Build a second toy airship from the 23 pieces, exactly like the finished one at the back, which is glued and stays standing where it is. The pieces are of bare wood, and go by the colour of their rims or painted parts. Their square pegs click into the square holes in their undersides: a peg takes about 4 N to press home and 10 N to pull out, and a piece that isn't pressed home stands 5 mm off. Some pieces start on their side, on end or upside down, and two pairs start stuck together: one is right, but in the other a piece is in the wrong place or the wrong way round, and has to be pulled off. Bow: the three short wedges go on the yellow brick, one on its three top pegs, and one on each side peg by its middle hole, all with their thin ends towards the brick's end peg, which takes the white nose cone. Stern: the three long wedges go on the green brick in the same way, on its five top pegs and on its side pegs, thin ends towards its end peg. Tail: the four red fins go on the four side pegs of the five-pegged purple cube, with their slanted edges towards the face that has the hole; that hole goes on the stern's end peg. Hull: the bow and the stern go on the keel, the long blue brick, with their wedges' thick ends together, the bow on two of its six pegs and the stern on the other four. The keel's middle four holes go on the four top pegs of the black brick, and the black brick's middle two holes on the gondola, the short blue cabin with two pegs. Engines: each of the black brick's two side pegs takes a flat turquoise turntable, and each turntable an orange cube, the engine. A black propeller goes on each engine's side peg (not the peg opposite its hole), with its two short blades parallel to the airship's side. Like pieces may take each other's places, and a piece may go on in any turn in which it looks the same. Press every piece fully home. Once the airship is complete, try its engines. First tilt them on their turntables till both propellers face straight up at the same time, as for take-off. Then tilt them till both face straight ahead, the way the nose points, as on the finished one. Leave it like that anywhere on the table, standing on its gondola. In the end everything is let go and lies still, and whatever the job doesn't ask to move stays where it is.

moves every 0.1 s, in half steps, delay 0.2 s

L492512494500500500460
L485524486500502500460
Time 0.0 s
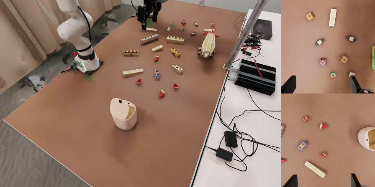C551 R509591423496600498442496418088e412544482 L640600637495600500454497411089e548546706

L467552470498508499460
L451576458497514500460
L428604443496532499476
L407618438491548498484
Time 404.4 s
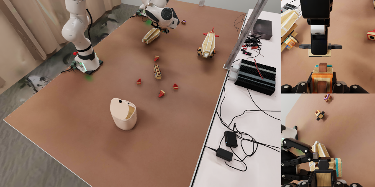C551 R543662554508565576548564440031e438555493 L544673561547565440412540474032e526551682

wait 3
R500502500
R499504502
R501508506
R501508508
R503510510
R504510511
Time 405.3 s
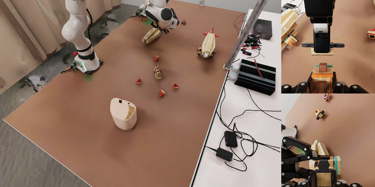C551 R542662554508565576548564440031e438555493 L544673562547565440412540474032e526551682

R507512510
R507512510
R508512509
R510514510
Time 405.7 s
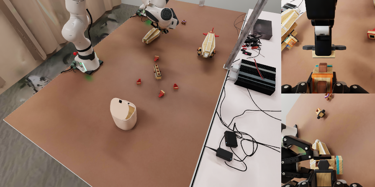C551 R542663555507565576548565441031e438555493 L544673562547565440412540474032e526551682

R511514508
R511514508
R513514510
R513514510
R513514510
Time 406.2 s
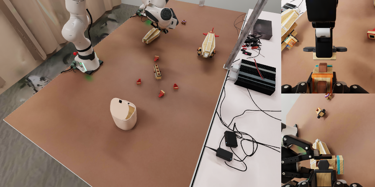C551 R541663556507565576548564441031e438555493 L544673562547565440412540474032e526551682

R510512510
R510508507
R511504506
R511502506
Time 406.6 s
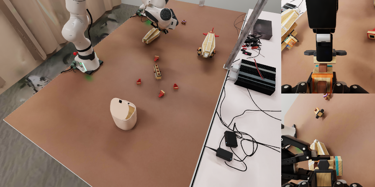C551 R542665556508565575548564440031e439555493 L544673562547565440412540474032e526551682

R511500506
R511500506
R509502504
R508502503
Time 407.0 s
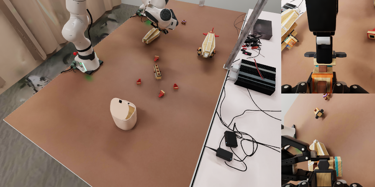C551 R542665557508565575548564440031e439555493 L544673562547565440412540474032e526551682

R503504502
R502504504
R501506506
R499504504
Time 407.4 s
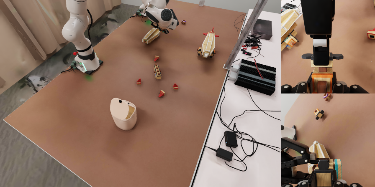C551 R543665558508565576548564440031e440556493 L544673562547565440412540474032e526551682

hold
hold
hold
hold
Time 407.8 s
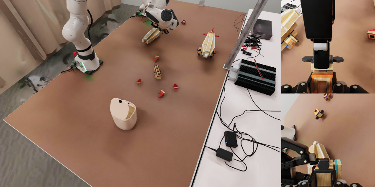C551 R543666558508565576548564440031e441557493 L544673562547565440412540474032e526551682

R500506507
R500516517503500500490
R499524524504498501490
R499530532505496504490
R498534536505496504490 L499496494
R498538539506496505490 L500494493
R496540542506496505490 L500490490
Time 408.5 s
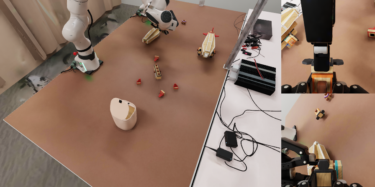C551 R543668560508564577548565441031e442558494 L545674562547565441412540474032e526551682

R496542545506494505490 L499486484
R494538541505496506490 L497480480
R492532537504496505490 L497476478494502501490
R492528534504496505490 L495470474493502500490
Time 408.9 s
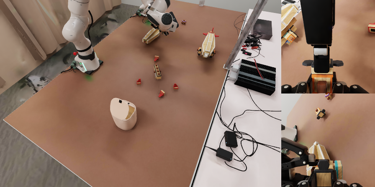C551 R544671562507562578548567443031e445560494 L545676565547567442412540474032e526551682

R492524531502496504490 L494466471493502500490
R492504511499498502490 L496466469493502500490
R492486494496500499490 L494466468493504500490
R492470477494502498490 L494466468493504500490
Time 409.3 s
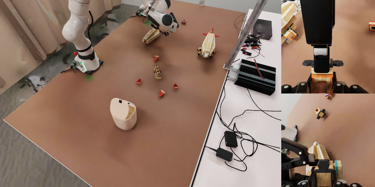C551 R544671563506562578548567444031e446560494 L545677565548567443412540474032e526551681

R492456461490504497490 L493466470493504500490
R488454459490504497490 L489472474494504501490
R486456459488504499490 L485482484496504502490
R484466468490504500490 L485492494
R482478477493502502490 L483504502
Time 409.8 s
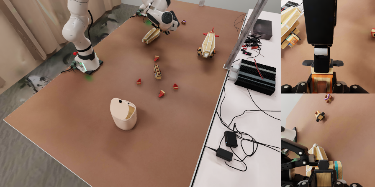C551 R545667560509563577549564442031e443558494 L547673562548565441413540472032e526551682

R484496491495502506490 L484512508
R487508500498500506490 L488516509
R489508502498500506490 L491514508
R493506500 L494512508
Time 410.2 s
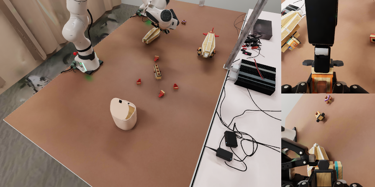C551 R544665558510564577550563441031e441557494 L545671560548564440412539472032e526551682

R497502498 L498510506
L499508504
R499498494 L500506503
R499498494 L502506501
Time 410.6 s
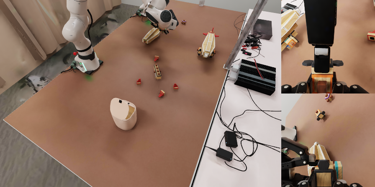C551 R543666559509564577549564441031e441557494 L544672561547565440412539473032e526551682

R499498494 L502506501
R499498494 L502504501
R502496494 L503504502
R502496494 L504504501
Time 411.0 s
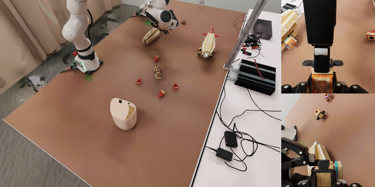C551 R543667559508564576549564441031e441557494 L544672561546565440412539474032e526551682

R504496495 L506504502
R504496495 L506504502
R504496495 L506504502
R506500499 L506504502
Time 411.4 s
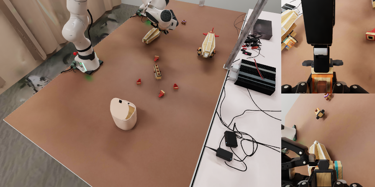C551 R543667559508564576548564441031e441557494 L544672561546565440412539474032e526551682

R506502502501498498490 L506504502
R506502502501498498514 L506504502
R506502502501498498513 L506504502
R506502502501498498513 L506504502
R503504502500498500507 L506502502
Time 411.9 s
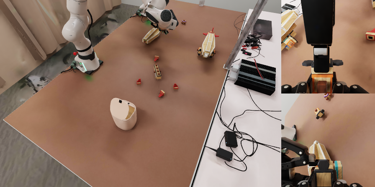C551 R543667559508565576548564441034e441557493 L544672561546565440411539475032e526551682

R492512507 L510494500
R486516512 L512488497
R486514512 L511486496
R488508509 L511486496
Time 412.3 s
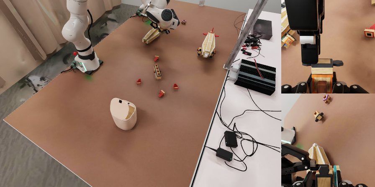C551 R545666558509565576549563440044e442557493 L543674562546566440411539475032e526551681

R494502505 L508486496
R496496502 L505486496
R497494500 L504488498
R497494500 L503492500
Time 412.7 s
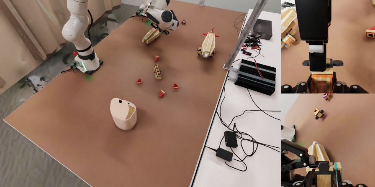C551 R544668559507564576549564441044e442558493 L544674562546566440411539475032e526551681

R498496499 L502496501
R496486485
R495476474
R492454444
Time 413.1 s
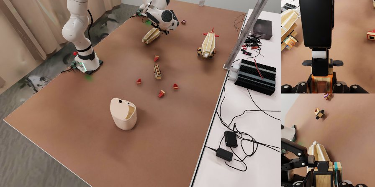C551 R544667560507564576549564441044e442558493 L544672561547565440412539474032e526551682

R489434422
R481434378488492489505
R474442345477484480505
R465464326464470471500
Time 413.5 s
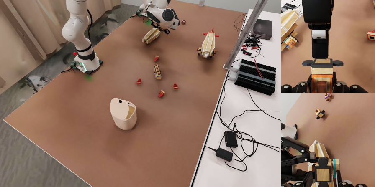C551 R544663553506565576551563441044e440556492 L545672561547565440412539474032e526551682

R456484322458458463500
R452502324455452464500
R451512328454448465500
R450520330454444468500
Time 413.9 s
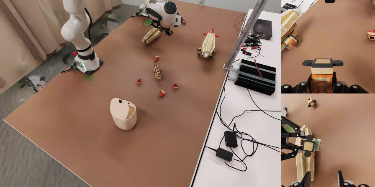C551 R542657526506578563567544440049e432551489 L545672561547565440412539474032e526551682

R453524330454442471500
R456528329456440475500
R460532330455440476500
R463540332454436481500
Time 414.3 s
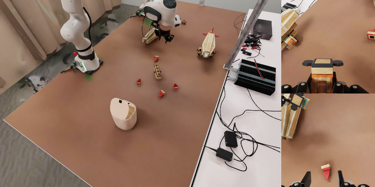C551 R537660498503590542587518455049e428549487 L545673561547565440412539474032e526551682

R464546335455434484500
R463556342456432489500
R465568346456430492500
R473584382468446496500
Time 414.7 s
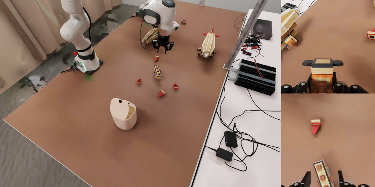C551 R533665471501598519598503483049e427549484 L544673561547565440412539474032e526551682

R482598417480460497500
R490590457491476498500
R494578481497484498500
R498556493500490497500
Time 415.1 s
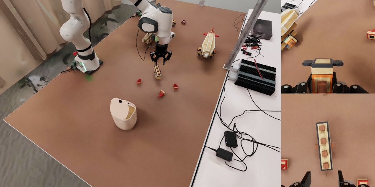C551 R529676452500600501600500508049e429550482 L544673561547565440412539474032e526551682

R497538498500492497500
R496522499500494497500
R496512499
R494510501
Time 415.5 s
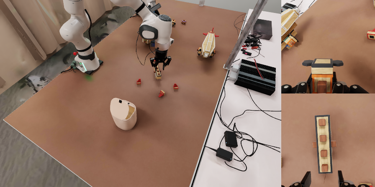C551 R529684450499600500599501511049e434553480 L544673561547565440412539474032e526551682

R494510501
R494510501
R494510501
R493508500
R494506501
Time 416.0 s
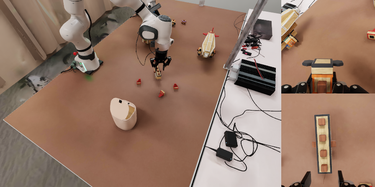C551 R530684450500600499599500512049e434553480 L544673561547565440412539474032e526551682

R496502499
hold
hold
R500496503
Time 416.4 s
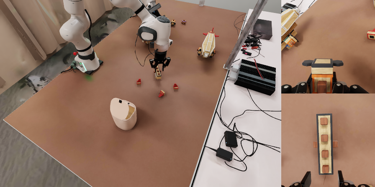C551 R529685450500600499599500513049e434553480 L544673561547565440412539474032e526551682

R500496503
R500496503
R499496502
hold
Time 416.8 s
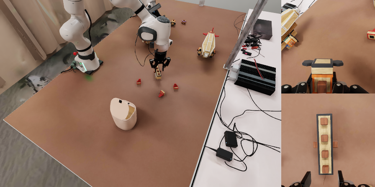C551 R529685450501600499599500513049e434553480 L544673561547565440412539474032e526551682

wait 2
R499506502
R499518502
R499532502
R502544501
R502558501
R506566499
R506568499
R507564498
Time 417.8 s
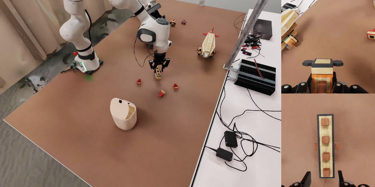C551 R528689451501600500599499513049e435554480 L544673561547565440412539474032e526551682

R507554498
R508544496
R508530496
R508522496
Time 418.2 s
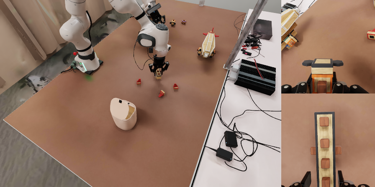C551 R528696451501600500599499514049e438556478 L544673561547565440412539474032e526551682

R509516494
R509514494
R509514494
R509514494
R509514494
R509512494
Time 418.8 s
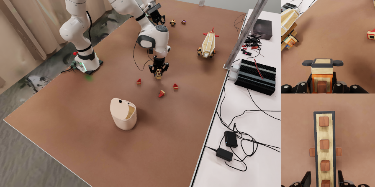C551 R528698451501600500599499514049e439557478 L544673561547565440412539474032e526551682

R508508496
R506504495
R502500497
hold
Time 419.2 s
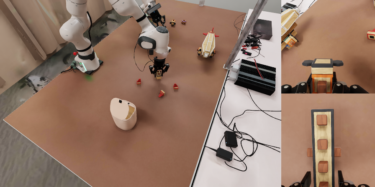C551 R529700451501600500599499514049e441558477 L544673561547565440412539474032e526551682

R498496499
R497496500
R497496500
R496498502
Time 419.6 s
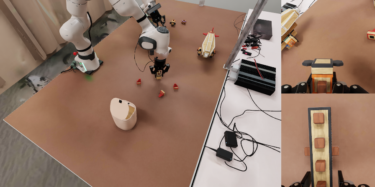C551 R529700450501600500599499513049e441559477 L544673561547565440412539474032e526551682

R496498502
R496498502
R496498502
R496498502
R496498502502500501460 L498488493
R496498502502500501460 L496476489498498499490
R496498502502500501460 L488448476490488500490
R496498502502500501467 L479424464482478501490
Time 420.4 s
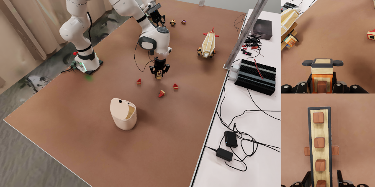C551 R529700450501600500599499513040e441559477 L544672561547565440412539473032e526551682

R496498502502500501467 L467396450466464502490
R496498502502500501467 L456380442453452502490
R496482502 L450374437442446507490
R497466500 L446374435437446508490
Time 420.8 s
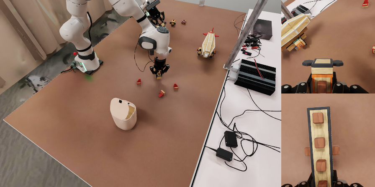C551 R529700450501600500599499513032e441559477 L543661558555559441417534456032e524549685

R504428505 L454380431431448508490
R508394509504502495490 L462386427430450507490
R531372546522516487490 L479404414428454509490
R549364584544528478490 L492420404427456508490
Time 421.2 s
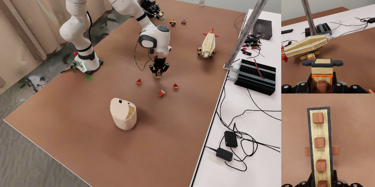C551 R528696450499600500599501513032e439557478 L535639552572540443434513426032e518549686

R566376615562536474490 L523464400445468506490
R575390626572540471490 L547498398465480504490
R580406630576542475490 L553520410480492503490
R585416634578542479490 L554524421488498499490
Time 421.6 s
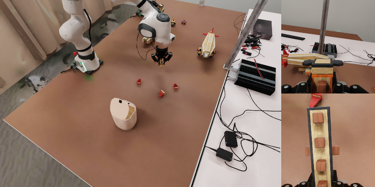C551 R535677463510597521599491495032e431551480 L535625545582525449452484414032e514552681

R585420636582538484490 L539518434491502498490
R588420639584536485490 L524514441494506498490
R588422639586534489490 L511510448494508498490
R588428636588532493490 L504508451496508499490
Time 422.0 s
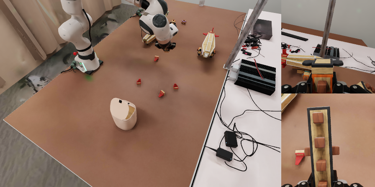C551 R545663486527580554594491468032e429550480 L542627540585523453457480412032e514556674

R579434634591528496490 L502510454496508499490
R573436630591526498490 L502510454496508499490
R550446610574520498490 L502512457496508499490
R530454593557514498490 L502514457496508499490
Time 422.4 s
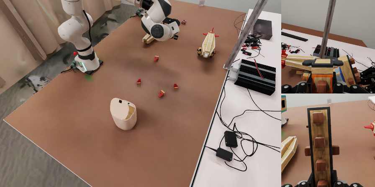C551 R554651510538548579587509452032e431552479 L543626539585523453457479412032e514557674

R511468558534510495490 L503514462498508499490
R496478532516508495490 L505512474
R490486510506508495490 L502506484
R488488499504508495490 L499498494
